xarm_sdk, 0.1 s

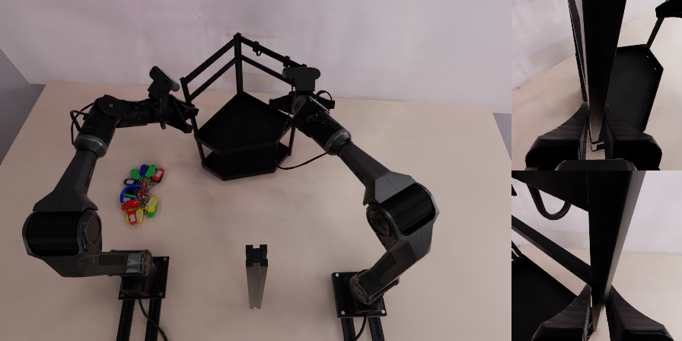R 444 -97 274, 80 4 -59, 5 -100 0, 14. L 374 183 278, 58 -57 -58, -69 -72 3, 12. Camera -162 -24 911, 50 3 -87, 8 -100 1
right.set_servo_cartesian([443.9, -96.8, 274.4, 179.8, -53.5, 3.2])
right.set_gripper_position(115)
left.set_servo_cartesian([374.1, 183.1, 278.5, 177.4, -54.4, -41.6])
left.set_gripper_position(98)

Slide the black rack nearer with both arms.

right.set_servo_cartesian([388.6, -105.5, 292.0, 180.0, -57.2, -0.5])
right.set_gripper_position(0)
left.set_servo_cartesian([336.1, 177.3, 293.0, 178.3, -57.3, -46.5])
left.set_gripper_position(0)
